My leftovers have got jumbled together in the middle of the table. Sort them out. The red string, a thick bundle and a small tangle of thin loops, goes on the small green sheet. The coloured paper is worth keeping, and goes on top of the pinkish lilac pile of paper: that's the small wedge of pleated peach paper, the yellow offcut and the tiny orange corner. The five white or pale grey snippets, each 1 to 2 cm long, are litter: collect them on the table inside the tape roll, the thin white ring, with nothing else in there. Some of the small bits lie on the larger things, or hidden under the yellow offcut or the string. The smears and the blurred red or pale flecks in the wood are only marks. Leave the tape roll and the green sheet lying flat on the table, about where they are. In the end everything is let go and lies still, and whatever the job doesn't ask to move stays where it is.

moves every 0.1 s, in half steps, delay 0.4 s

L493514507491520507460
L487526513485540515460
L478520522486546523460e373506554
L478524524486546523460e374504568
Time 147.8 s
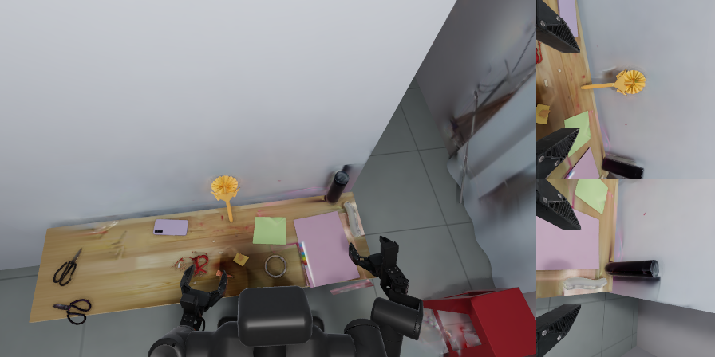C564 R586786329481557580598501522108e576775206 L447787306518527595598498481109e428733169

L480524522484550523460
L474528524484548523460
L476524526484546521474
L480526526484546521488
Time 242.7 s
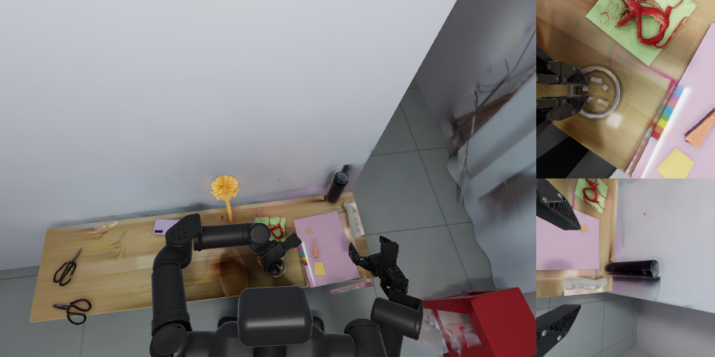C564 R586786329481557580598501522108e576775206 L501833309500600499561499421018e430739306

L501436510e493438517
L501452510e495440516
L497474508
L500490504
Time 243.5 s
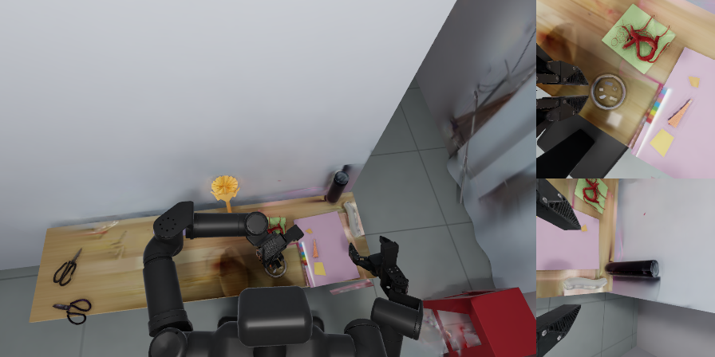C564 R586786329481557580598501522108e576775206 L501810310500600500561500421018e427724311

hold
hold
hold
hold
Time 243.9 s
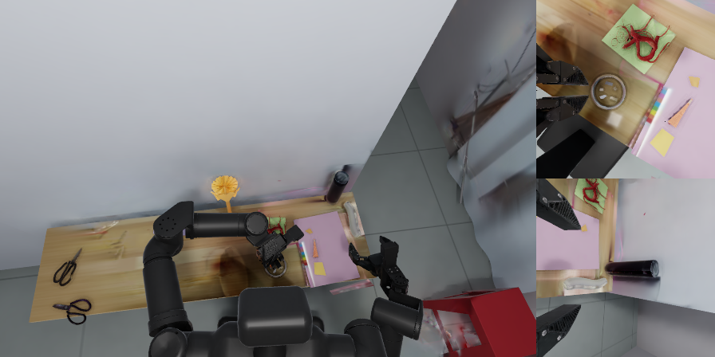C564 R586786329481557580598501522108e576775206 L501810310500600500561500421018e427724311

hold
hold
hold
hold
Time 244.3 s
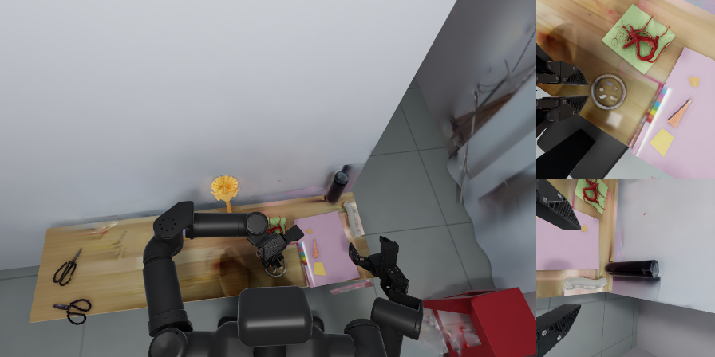C564 R586786329481557580598501522108e576775206 L501810310500600500561500421018e427724311

hold
hold
hold
hold
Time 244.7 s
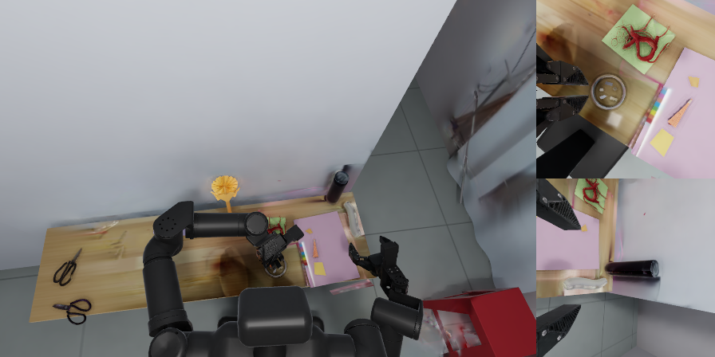C564 R586786329481557580598501522108e576775206 L501810310500600500561500421018e427724311

done
